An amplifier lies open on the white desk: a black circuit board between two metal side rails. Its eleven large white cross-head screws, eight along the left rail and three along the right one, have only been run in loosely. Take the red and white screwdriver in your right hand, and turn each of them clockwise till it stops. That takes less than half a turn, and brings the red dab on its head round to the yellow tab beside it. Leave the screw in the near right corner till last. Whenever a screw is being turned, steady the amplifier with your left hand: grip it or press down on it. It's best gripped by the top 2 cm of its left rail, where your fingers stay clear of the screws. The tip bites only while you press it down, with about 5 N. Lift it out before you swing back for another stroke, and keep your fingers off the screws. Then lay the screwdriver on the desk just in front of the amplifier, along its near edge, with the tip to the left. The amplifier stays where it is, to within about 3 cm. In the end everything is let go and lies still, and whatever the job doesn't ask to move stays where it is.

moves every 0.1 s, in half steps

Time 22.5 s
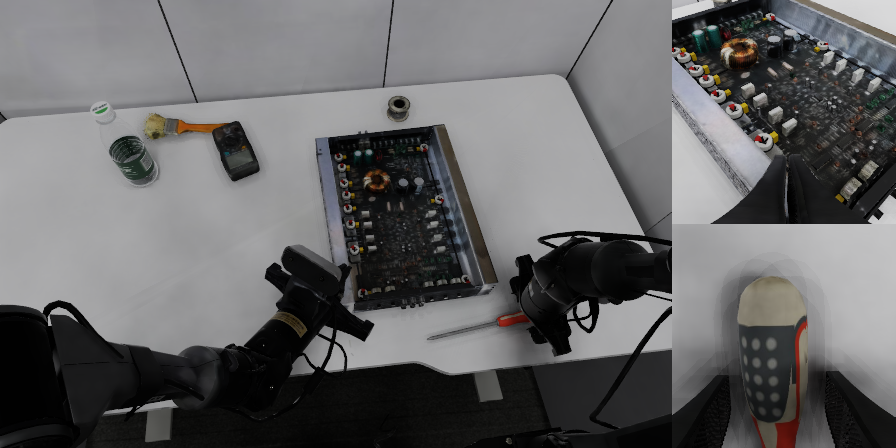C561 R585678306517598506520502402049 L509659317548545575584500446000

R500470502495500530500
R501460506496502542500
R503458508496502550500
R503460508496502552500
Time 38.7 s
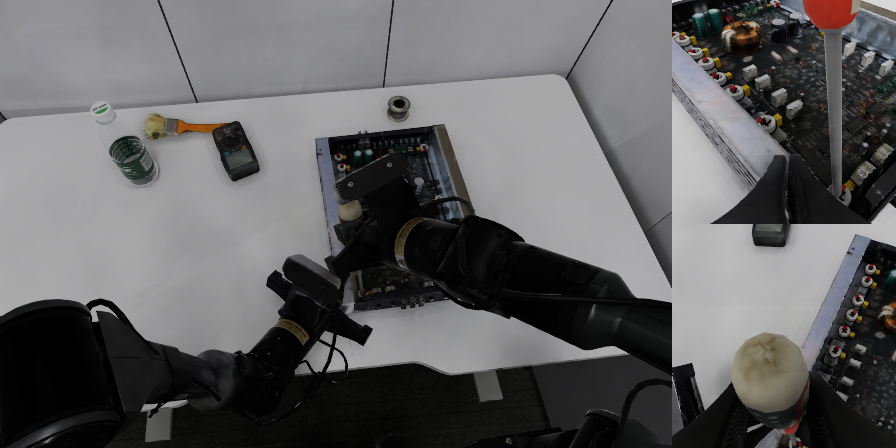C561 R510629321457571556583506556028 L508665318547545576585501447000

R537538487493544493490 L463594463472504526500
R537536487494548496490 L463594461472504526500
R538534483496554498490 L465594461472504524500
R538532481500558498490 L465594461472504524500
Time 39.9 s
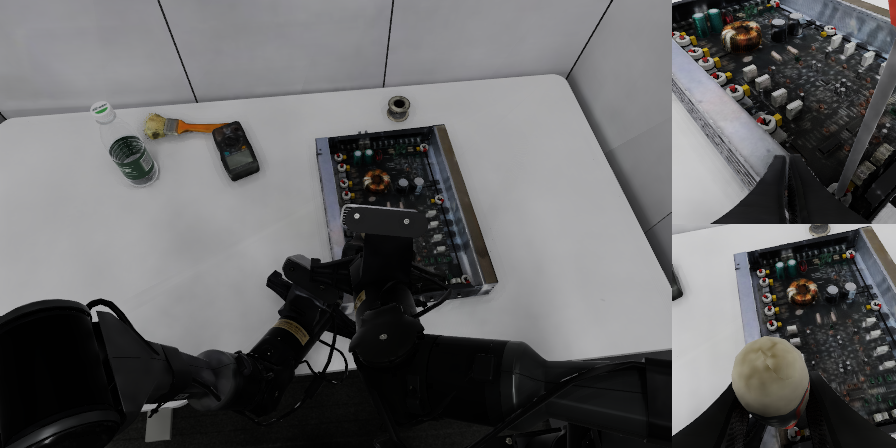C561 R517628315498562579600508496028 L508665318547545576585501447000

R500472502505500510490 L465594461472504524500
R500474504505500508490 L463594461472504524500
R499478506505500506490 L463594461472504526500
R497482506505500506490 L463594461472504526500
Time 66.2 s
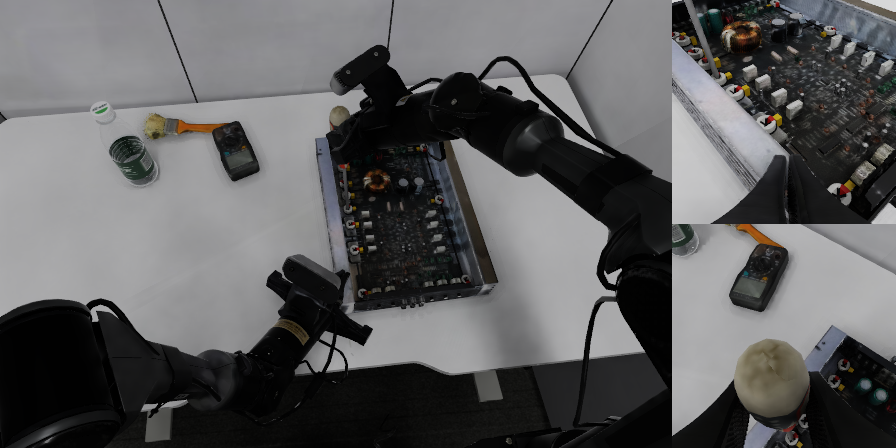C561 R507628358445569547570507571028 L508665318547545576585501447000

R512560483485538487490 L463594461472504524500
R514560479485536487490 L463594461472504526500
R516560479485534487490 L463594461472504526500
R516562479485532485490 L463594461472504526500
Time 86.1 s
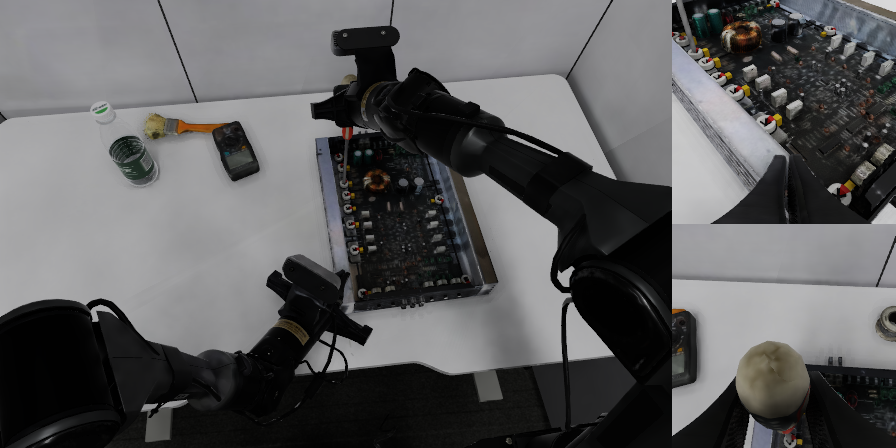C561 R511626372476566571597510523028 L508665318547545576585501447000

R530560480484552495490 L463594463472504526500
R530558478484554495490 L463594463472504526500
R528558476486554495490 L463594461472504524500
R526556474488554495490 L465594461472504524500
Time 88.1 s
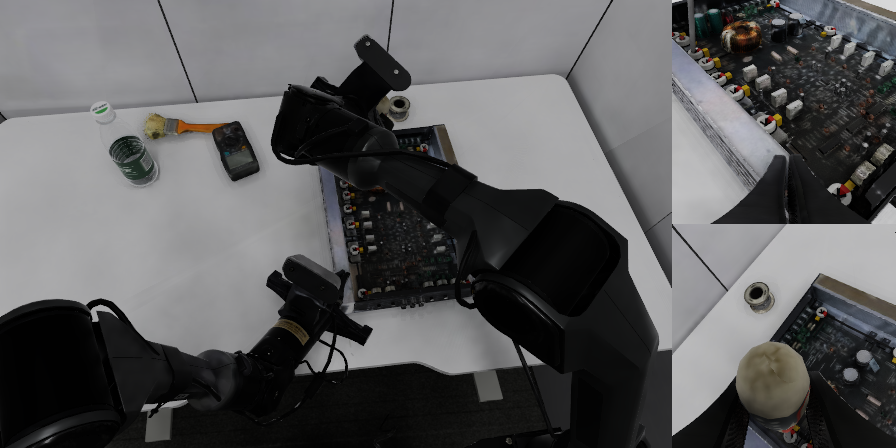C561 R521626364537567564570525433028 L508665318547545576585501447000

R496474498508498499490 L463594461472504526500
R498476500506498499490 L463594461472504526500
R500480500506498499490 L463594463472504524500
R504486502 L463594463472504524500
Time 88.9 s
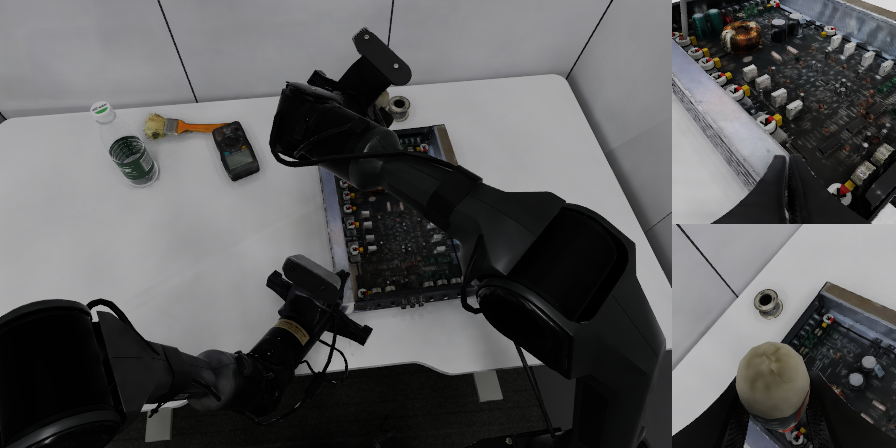C561 R520623364536565567571527435028 L508665318547545576585501447000

L463594461472504524500
L463594461472504526500
R501498506498486496490 L463594461472504526500
R503494514499470494490 L463594461472504526500
R498490522501456494490 L463594461472504524500
R495484532503448494490 L463594461472504524500
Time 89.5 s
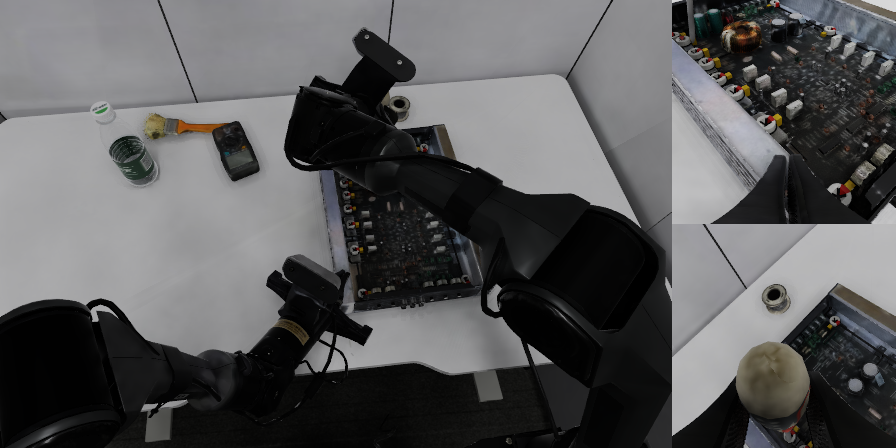C561 R520623364528565570581523446028 L508665318547545576585501447000

R495484534503448494490 L463594461472504526500
R493484534503448492490 L463594461472504526500
R491486531503448492490 L463594463472504526500
R487488529503448494490 L463594463472504524500
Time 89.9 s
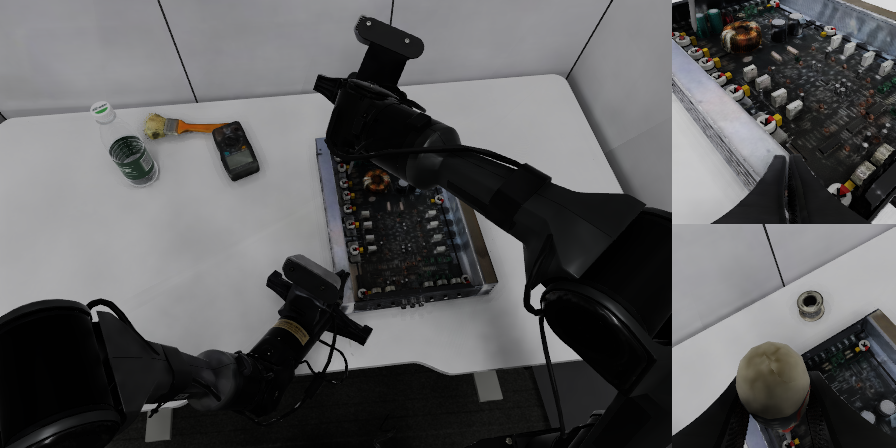C561 R520621369511564576594519471028 L508665318547545576585501447000

R486490527502448496490 L463594461472504524500
R482490525502448496490 L463594461472504526500
R480488522504448496490 L463594461472504526500
R480486522506448499490 L463594461472504526500
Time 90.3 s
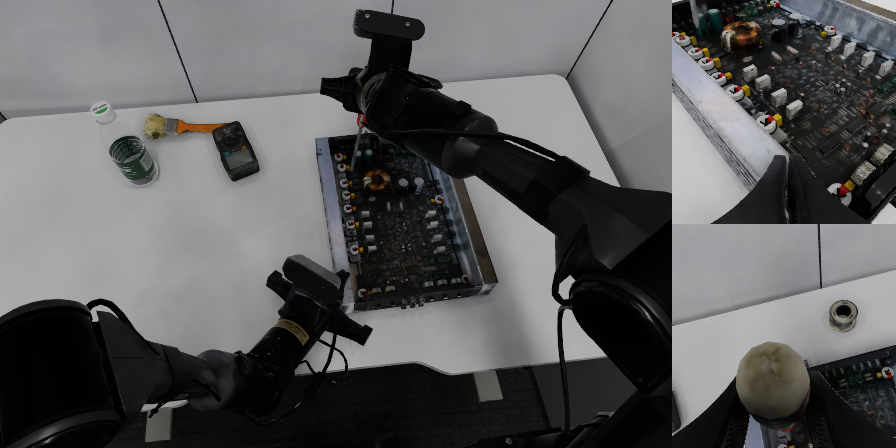C561 R518620373492564576599515498028 L508665318547545576585501447000

R480486522506450499490 L463594461472504524500
R480484522508450499490 L463594461472504524500
R480484518508452499490 L463594461472504526500
R480480518510454501490 L463594461472504526500
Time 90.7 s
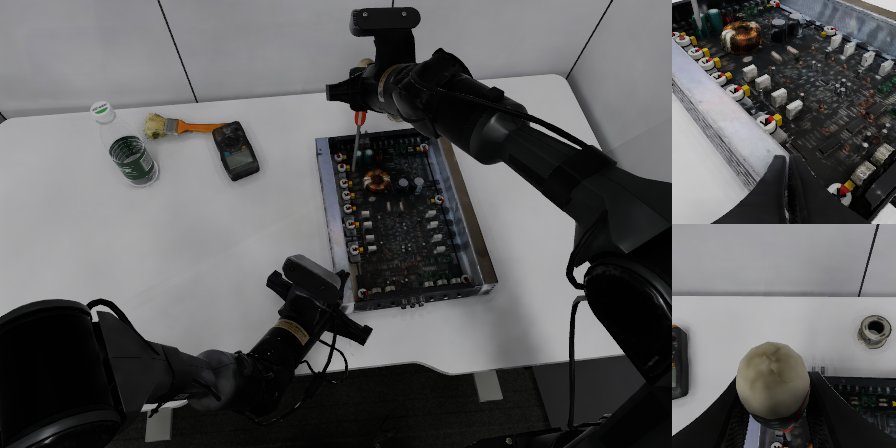C561 R516621375474565571596511525028 L508665318547545576585501447000

R478480518510456503490 L463594461472504526500
R478478520512456503490 L463594461472504524500
R478480522514456503490 L463594461472504524500
R480488520512454503490 L463594463472504526500
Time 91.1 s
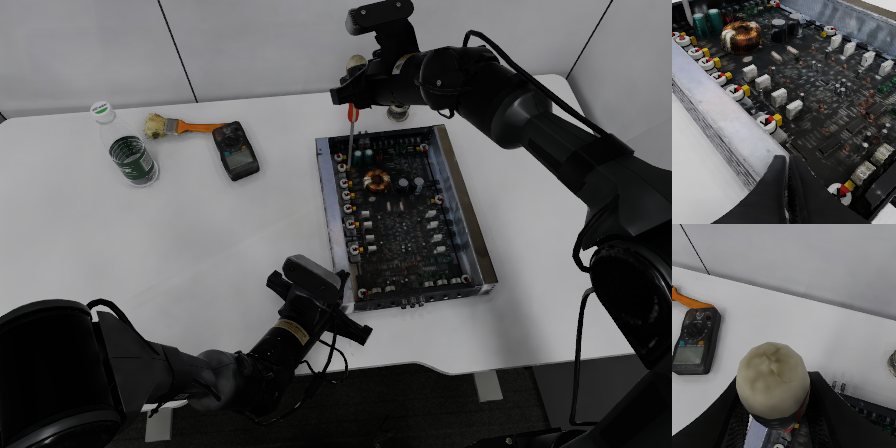C561 R512620375455564563586510551028 L508665318547545576585501447000

R483494517510454501490 L463594463472504526500
R485496515508452501490 L463594461472504526500
R487498513508454501490 L463594461472504524500
R489498511508454501490 L463594461472504524500
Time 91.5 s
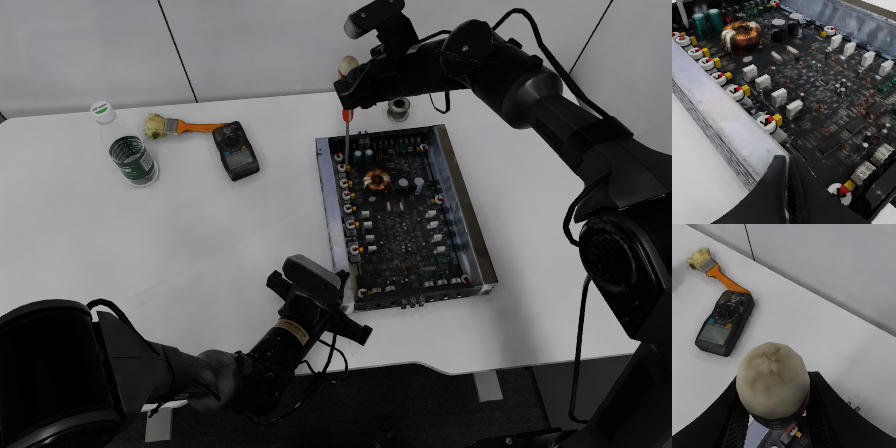C561 R509621376440563549568507573028 L508665318547545576585501447000

R489502507508454503490 L463594461472504526500
R490502505508454503490 L463594461472504526500
R490504503508456505490 L463594461472504526500
R490504501508458505490 L463594461472504524500
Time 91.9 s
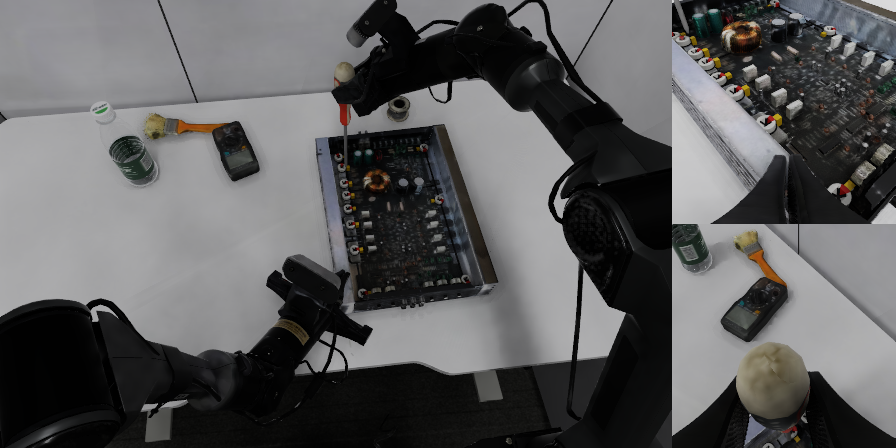C561 R507623374430563533546504589028 L508665318547545576585501447000

R492500503505470506490 L463594461472504524500
R495494508503484506490 L463594461472504526500
R497490510501496508490 L463594463472504526500
R499488512501502508490 L463594463472504526500
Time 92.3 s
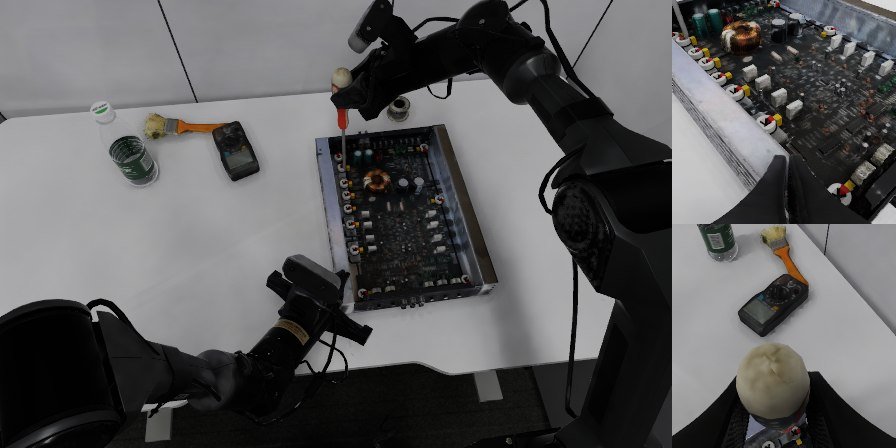C561 R507624373427563525535503594028 L508665318547545576585501447000

R501488514501504508490 L463594461472504524500
R501488514501504508490 L463594461472504524500
R501490512501502506490 L465594461472504526500
R499494508 L463594461472504526500
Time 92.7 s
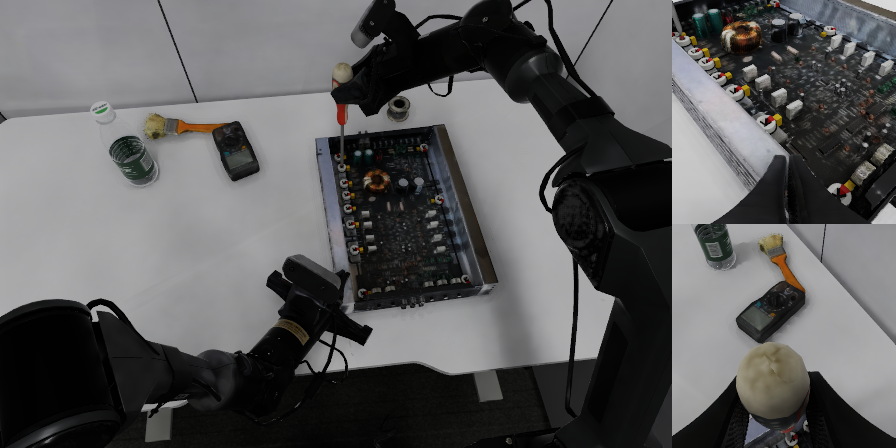C561 R507623375425561527536504593028 L508665318547545576585501447000

R500498504 L463594461472504526500
L463594461472504524500
L463594461472504524500
L463594461472504526500
R500508502 L463594461472504526500
R502514504498500500490 L463594463472504526500
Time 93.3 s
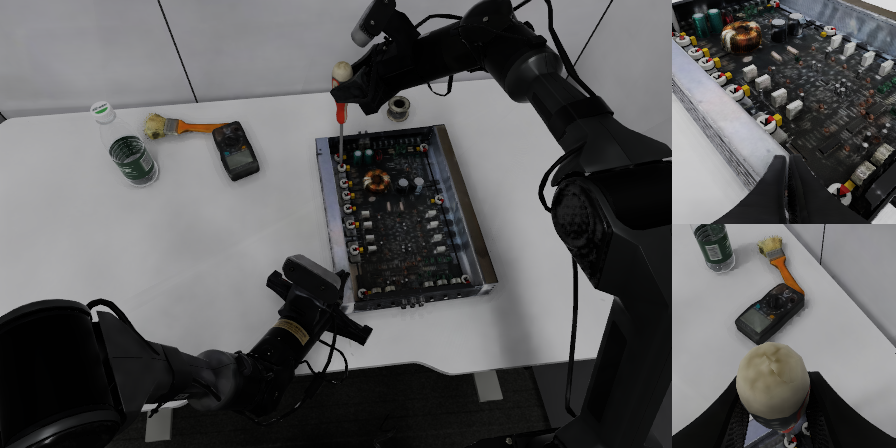C561 R507623375425560526536504593028 L508665318547545576585501447000

R504528502496500498490 L463594463472504526500
R506536501492500495490 L463594461472504524500
R508554495489500493490 L465594461472504524500
R511570489485498489490 L463594461472504524500
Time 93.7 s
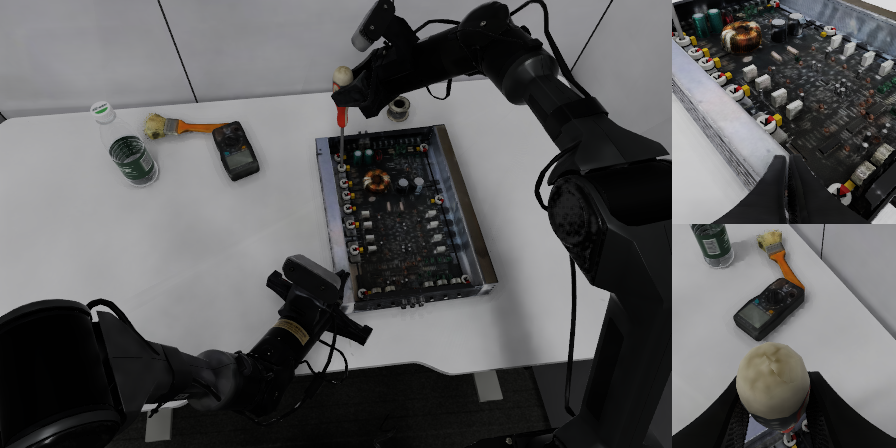C561 R507625376425561526536505593028 L508665318547545576585501447000

R507568491485516489490 L463594461472504526500
R503564490485532487490 L463594461472504526500
R503566490485546487490 L463594461472504526500
R497566488487548485490 L463594461472504526500
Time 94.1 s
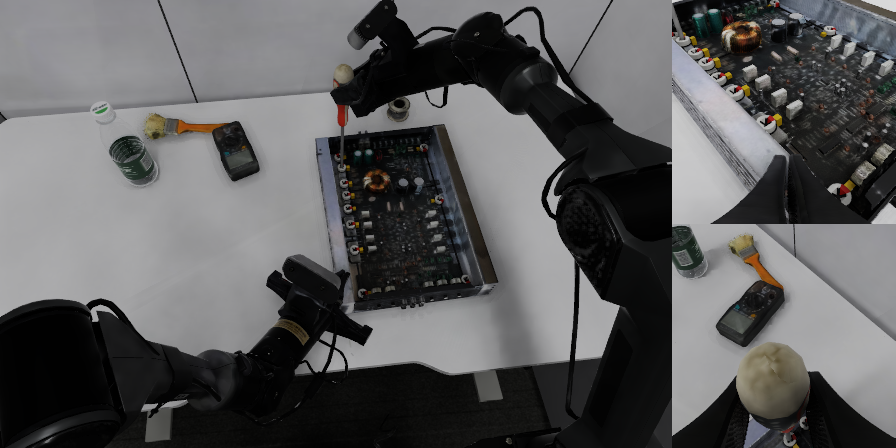C561 R507625377431562538553506585028 L508665318547545576585501447000

R497568484485546485490 L463594461472504524500
R497568484485546485490 L463594463472504524500
R500572482483546485490 L463594463472504526500
R502574480483544485490 L463594461472504526500
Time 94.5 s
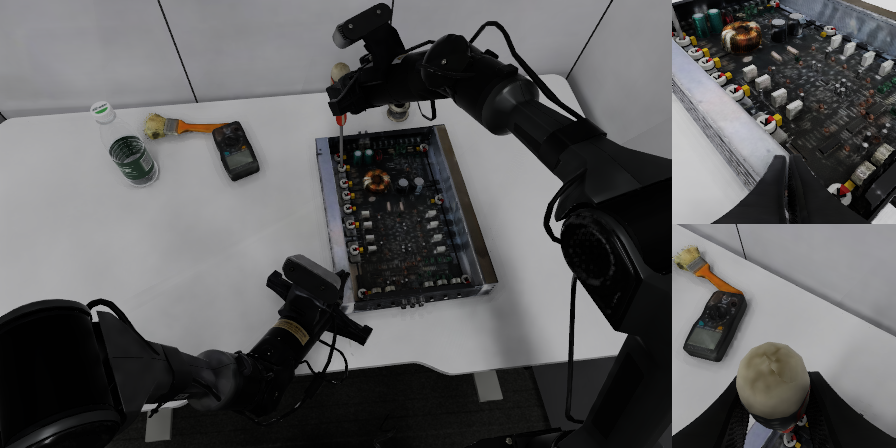C561 R507625378446564555575506566028 L508665318547545576585501447000

R506574478483540485490 L463594461472504526500
R508576479481536486490 L463594461472504524500
R512576479481532486490 L463594461472504524500
R514576479483532485490 L463594461472504526500
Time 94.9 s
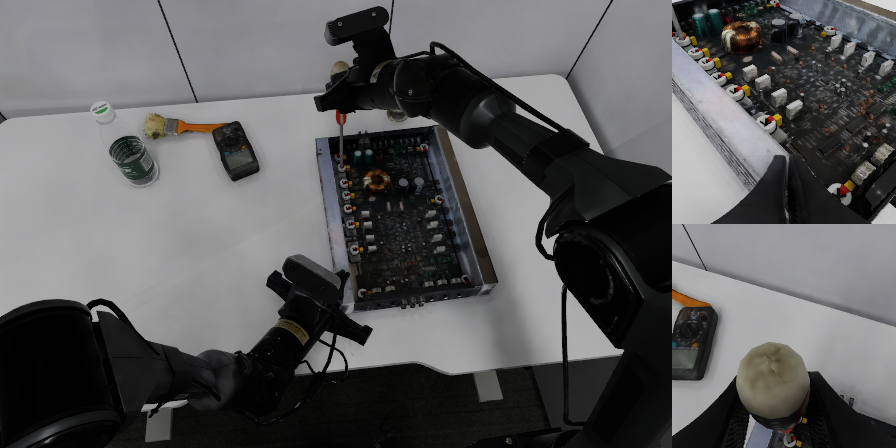C561 R507625379460564565588506548028 L508665318547545576585501447000

R514576477483532485490 L463594461472504526500
R516574479483532485490 L463594461472504526500
R518572479485536487490 L463594461472504524500
R516568481487540487490 L463594461472504524500
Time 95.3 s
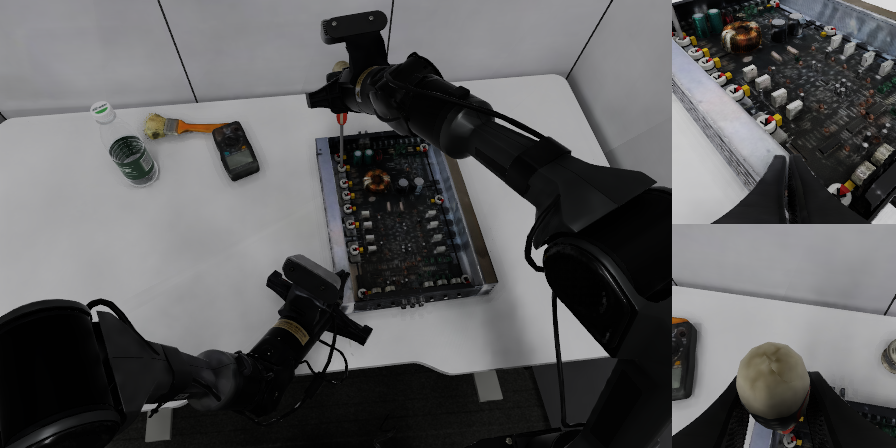C561 R508625379473564572595505531028 L508665318547545576585501447000

R516566481487546487490 L463594461472504526500
R514564481489552487490 L463594461472504526500
R514562481489554489490 L463594463472504526500
R512562479491556491490 L463594463472504524500
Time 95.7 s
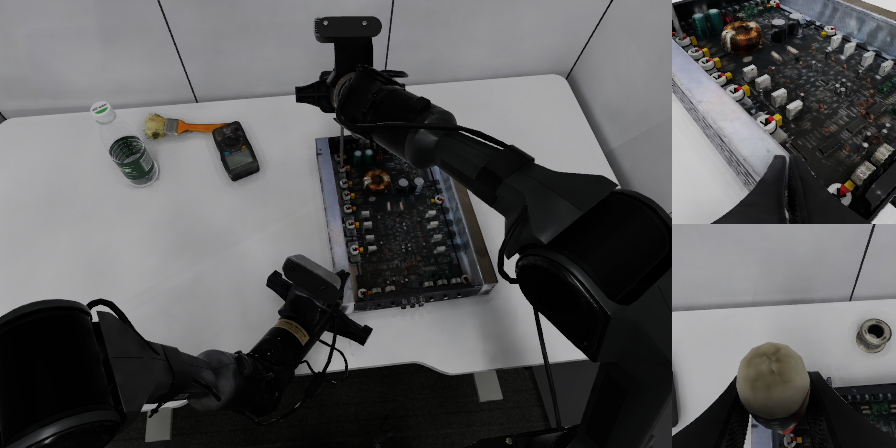C561 R509625379492564577600505506028 L508665318547545576585501447000

R510560477491556491490 L463594461472504524500
R508558475493556491490 L465594461472504526500
R504558474493556489490 L463594461472504526500
R500556472495554490490 L463594461472504526500
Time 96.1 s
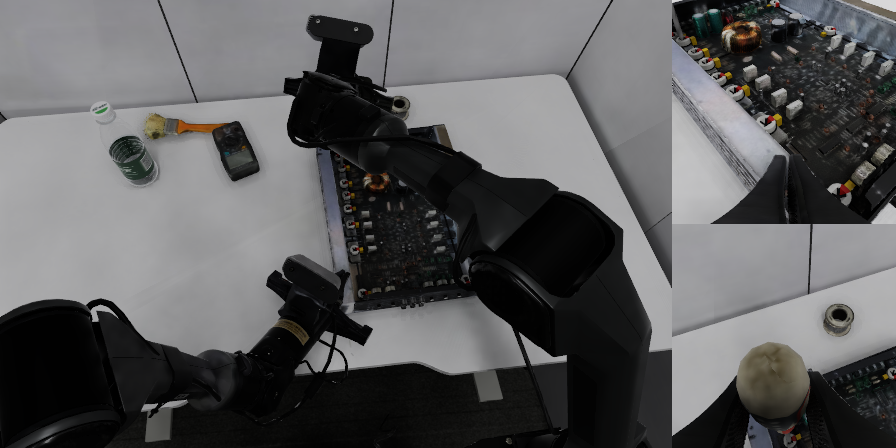C561 R510625378516562577597505476028 L508665318547545576585501447000

R500518482501536494490 L463594461472504524500
R499480494508518499490 L463594461472504524500
R498472496508506499490 L463594463472504526500
R499466494508502501490 L463594463472504526500
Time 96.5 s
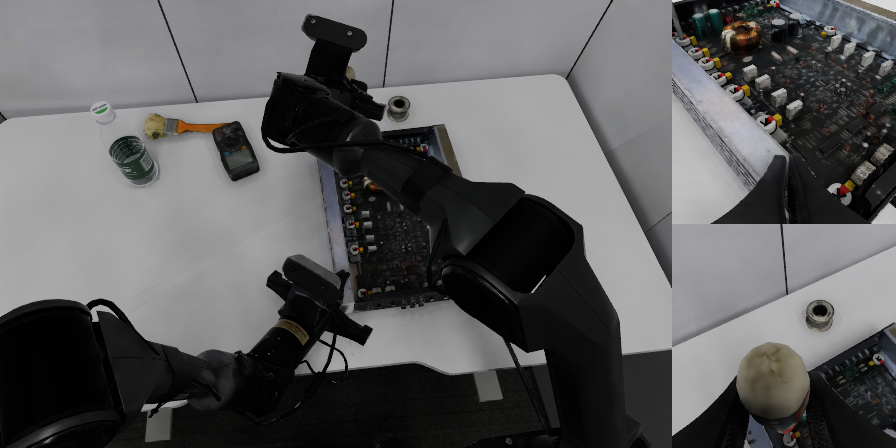C561 R510625377525561575594505465028 L508665318547545576585501447000

R498470496506500501490 L463594461472504526500
R498474498506500501490 L465594461472504524500
R498474498506500501490 L465594461472504524500
R498476498506500501490 L463594461472504526500
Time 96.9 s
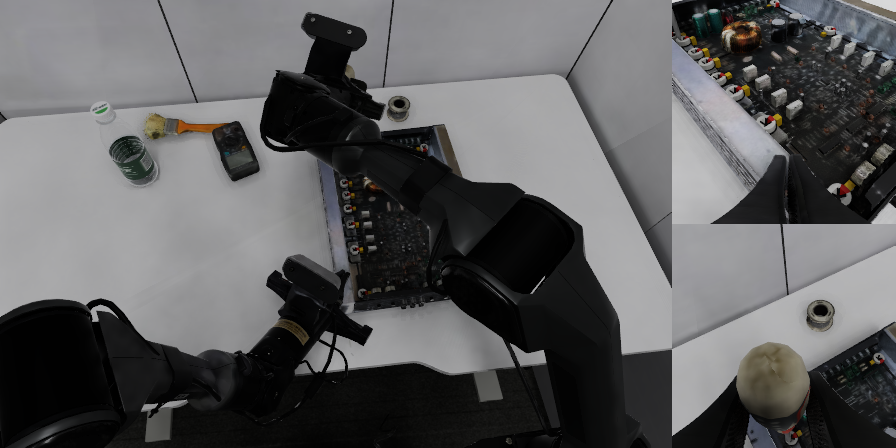C561 R510624376524561575593506465028 L508665318547545576585501447000

R500476498506500499490 L463594461472504526500
R500478498506500499490 L463594461472504526500
R500480498506500499490 L463594461472504524500
R498484500 L463594463472504524500
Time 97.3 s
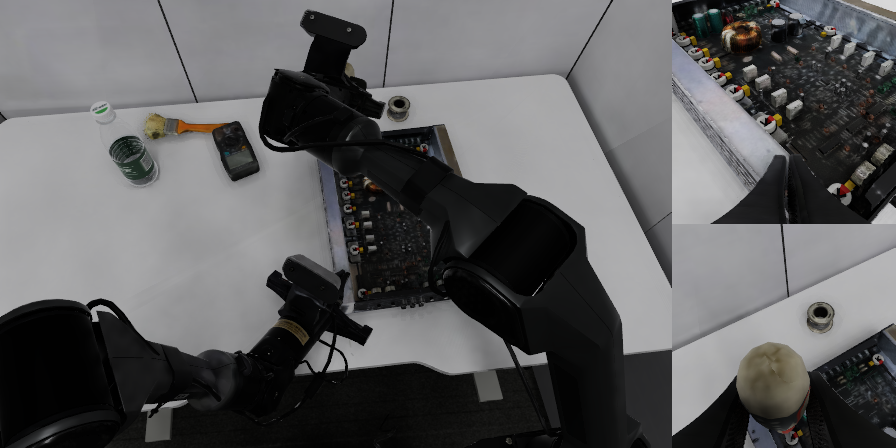C561 R509623376524561576593506465028 L508665318547545576585501447000

R500490500 L463594463472504526500
R502496500 L463594461472504526500
L463594461472504526500
L465594461472504524500
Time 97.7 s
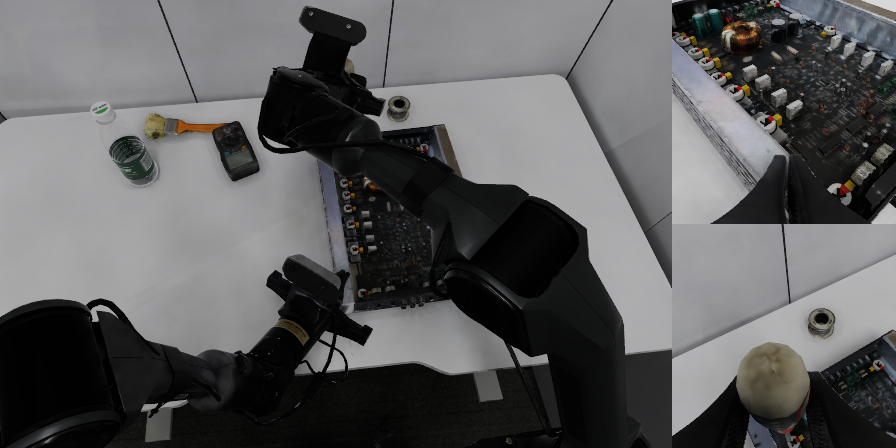C561 R509621376525559577593507465028 L508665318547545576585501447000

L463594461472504524500
L463594461472504526500
L463594461472504526500
L463594461472504526500
L463594463472504524500
L463594461472504524500
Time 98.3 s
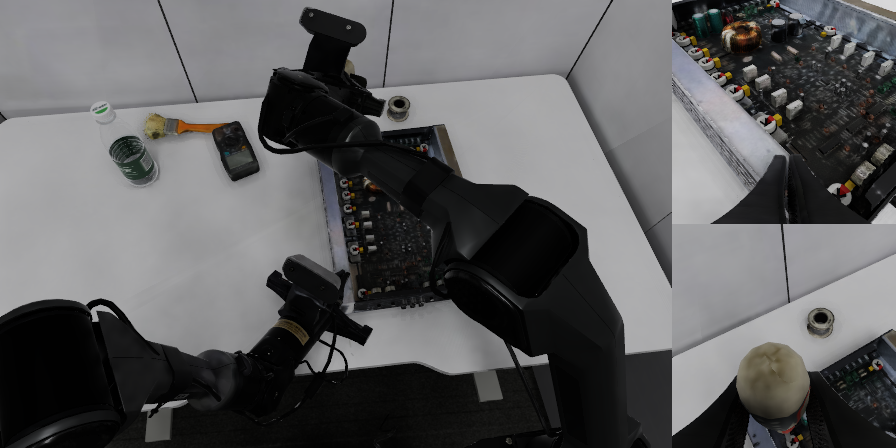C561 R510622376525559577593506465028 L508665318547545576585501447000

L463594461472504526500
L463594461472504526500
R500496504500482500490 L463594461472504526500
R501492506500466498490 L463594461472504524500
R497488508500454498490 L463594461472504524500
R499486514500450498490 L463594463472504526500
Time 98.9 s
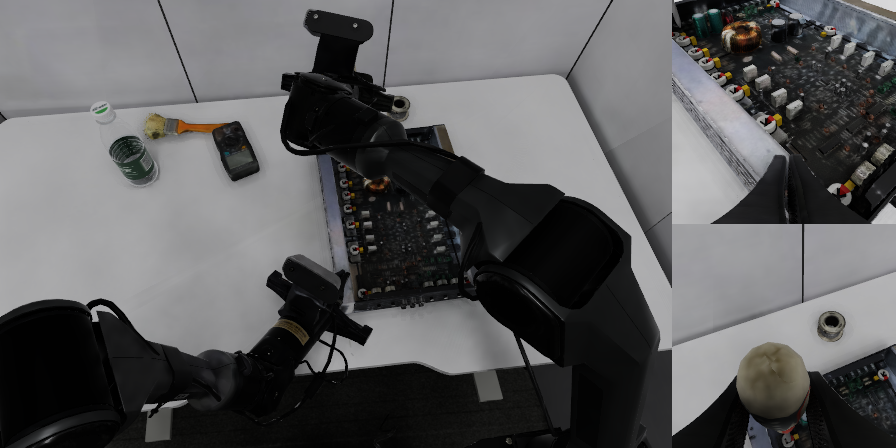C561 R510620376513559579598505480028 L508665318547545576585501447000

R497488514500448498490 L463594463472504526500
R495492512500448498490 L463594461472504526500
R493492509502448498490 L465594461472504524500
R491492509502448498490 L465594461472504524500
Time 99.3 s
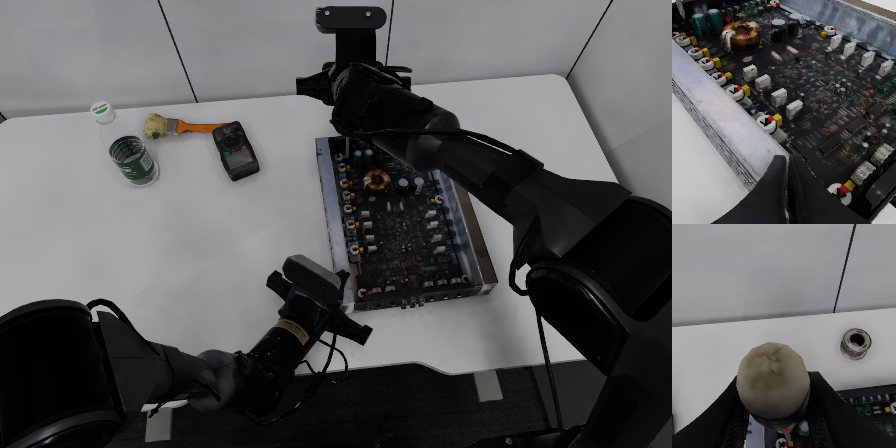C561 R510619377492560580600502508028 L508665318547545576585501447000

R489490509504448500490 L463594461472504526500
R489488511504450500490 L463594461472504526500
R489488509504454500490 L463594461472504526500
R489488509506456501490 L463594461472504524500
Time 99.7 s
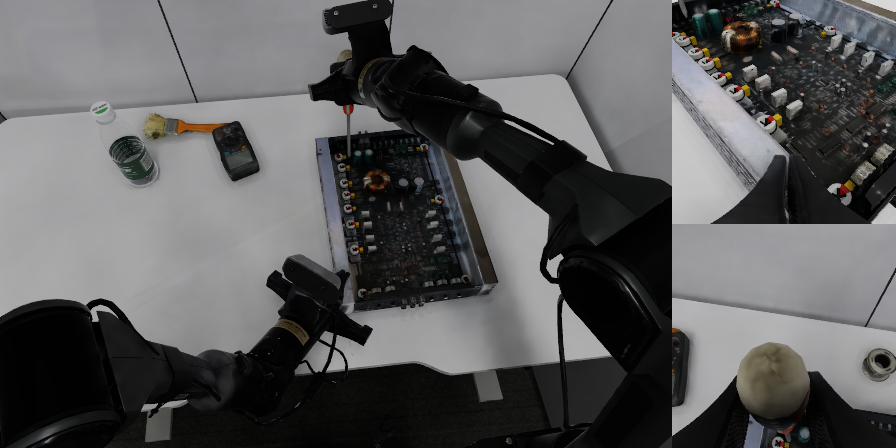C561 R510619378473562574594500535028 L508665318547545576585501447000

R489488507506458503490 L463594463472504524500
R491488509506458503490 L463594463472504526500
R489486509506458504490 L463594461472504526500
R489484509508456505490 L463594461472504526500
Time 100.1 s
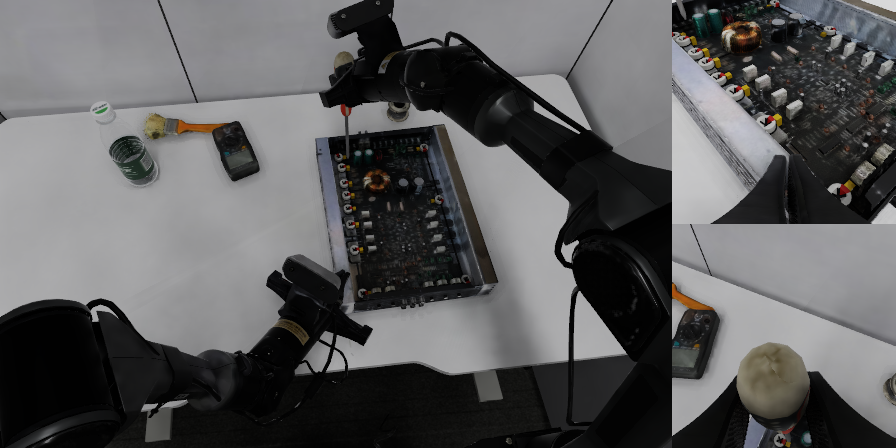C561 R508619377455562565582500557028 L508665318547545576585501447000

R491488511508452505490 L465594461472504524500
R491498511506452503490 L463594461472504524500
R493506511504452502490 L463594461472504526500
R493508509502452502490 L463594461472504526500
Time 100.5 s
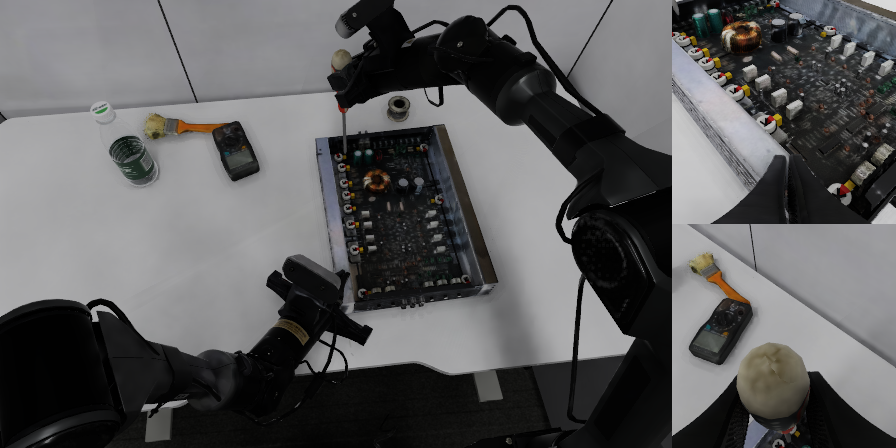C561 R507619377439561550563499578028 L508665318547545576585501447000

R495508508502452502490 L463594461472504526500
R495510508504452502490 L463594463472504524500
R493510507504452504490 L463594463472504524500
R493512509502452504490 L463594461472504526500
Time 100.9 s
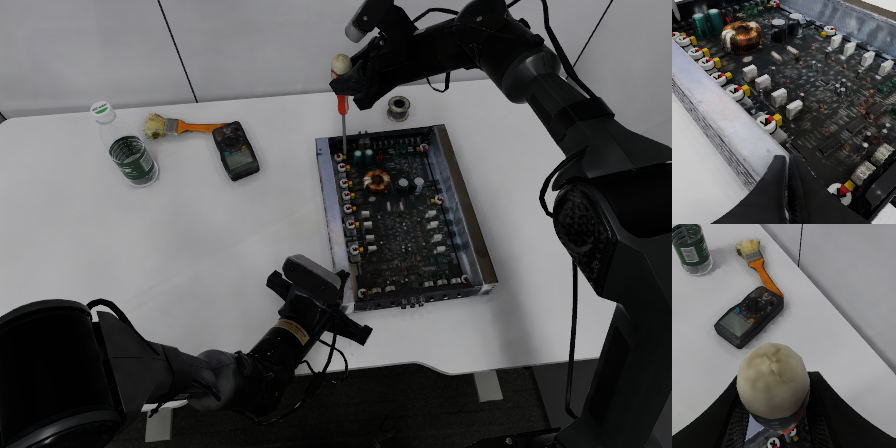C561 R506621378428561532539497592028 L508665318547545576585501447000

R493508507501468506490 L463594461472504526500
R495506508501470506490 L463594461472504526500
R493506509501468508490 L463594461472504524500
R493504509501470508490 L463594461472504524500
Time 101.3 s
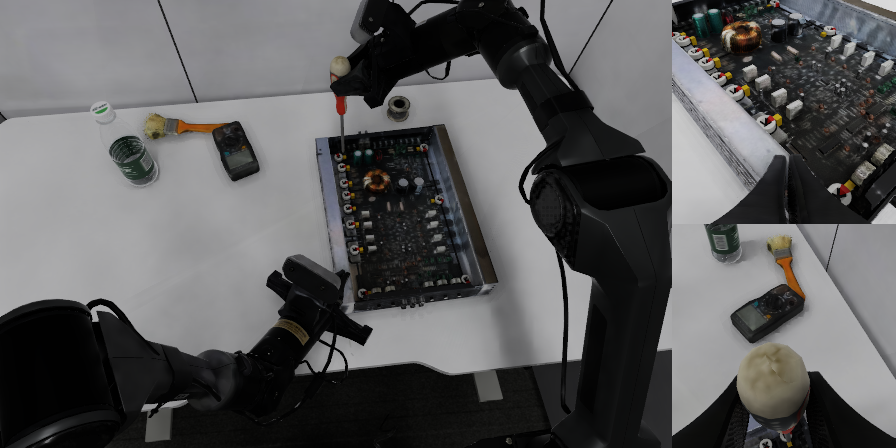C561 R506623379423561519521496598028 L508665318547545576585501447000

R496504504499482508490 L463594461472504526500
R496500502499492508490 L463594461472504526500
R496494506499498508490 L463594461472504526500
R495492508499500508490 L463594461472504524500
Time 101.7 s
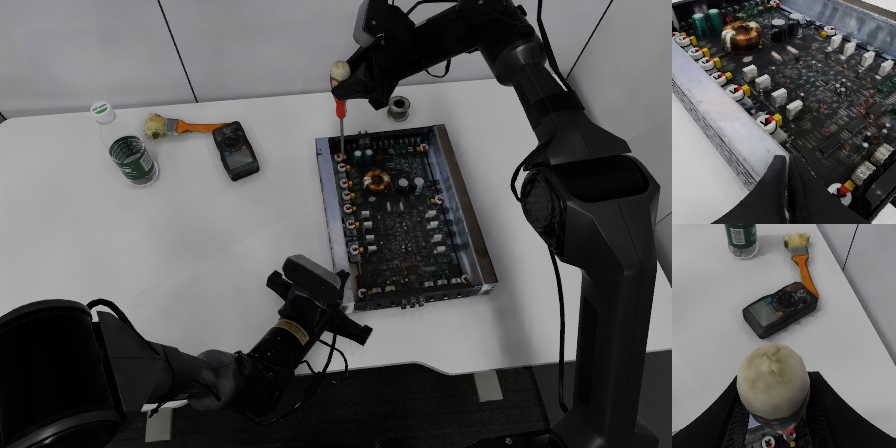C561 R506625378422561514515497599028 L508665318547545576585501447000

R495492508499500508490 L463594461472504524500
R497494508499500508490 L463594461472504526500
R499496506499500508490 L463594461472504526500
R500496504 L463594463472504526500
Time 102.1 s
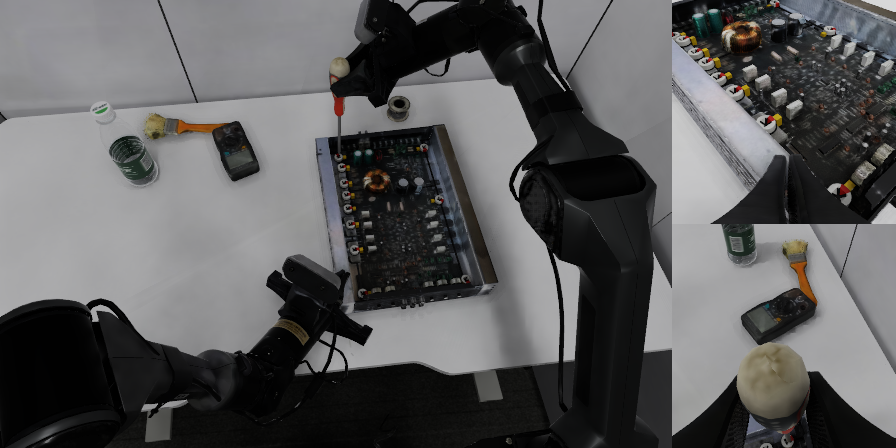C561 R506624379421559514516497599028 L508665318547545576585501447000

L463594463472504526500
L463594461472504524500
L463594461472504524500
L463594461472504524500
R502508500498500500490 L463594461472504526500
R502516500 L463594461472504526500
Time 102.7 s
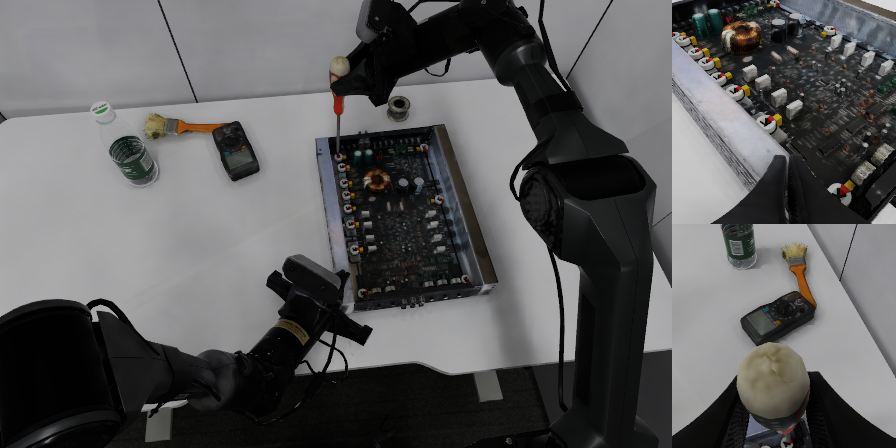C561 R506624379420558514516497599028 L508665318547545576585501447000

R504528500494500497490 L463594461472504526500
R506540501492500495490 L463594461472504526500
R510562497487500491490 L463594461472504524500
R515578493483500487490 L463594461472504524500
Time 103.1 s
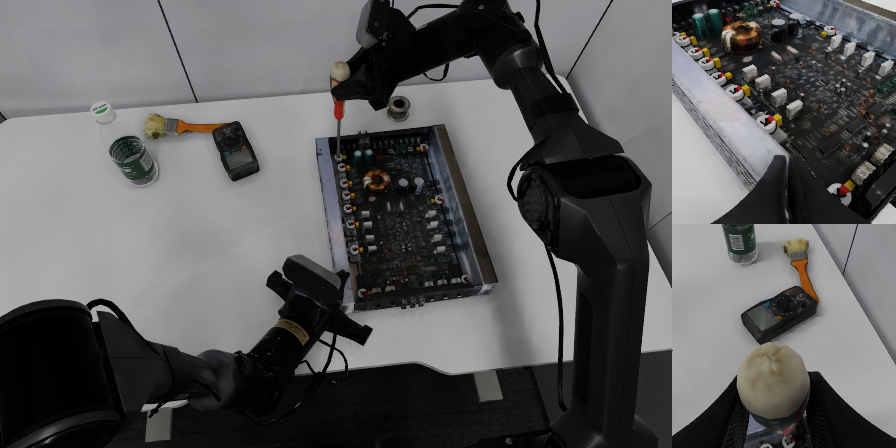C561 R506627380420559513515499599028 L508665318547545576585501447000

R510570495485516487490 L463594461472504526500
R504566494485532487490 L463594461472504526500
R501564494483542487490 L463594463472504526500
R499568494483546485490 L463594463472504524500
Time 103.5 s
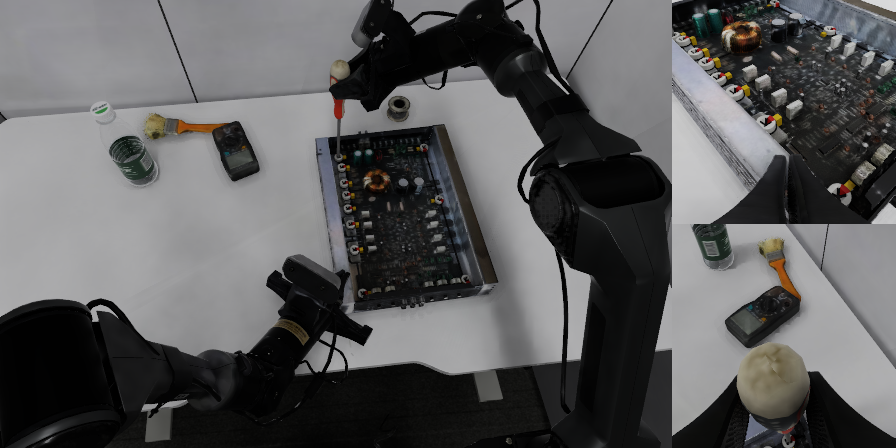C561 R506626381423559525532501595028 L508665318547545576585501447000

R498568496483548485490 L463594461472504524500
R499568494483548485490 L465594461472504526500
R499570492483548487490 L463594461472504526500
R501572490481546486490 L463594461472504526500
